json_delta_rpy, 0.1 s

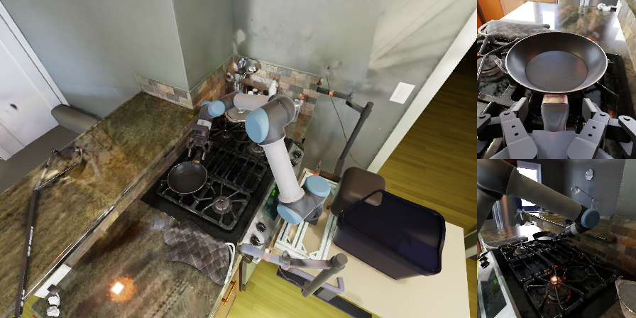R 628 78 113, -19 81 -55, 97 24 1, 68. Camera 33 706 1072, 31 -57 -76, -88 -47 0

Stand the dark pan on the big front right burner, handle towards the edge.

{"arm": {"position": {"x": -0.2, "y": 0.1, "z": -0.9}}}
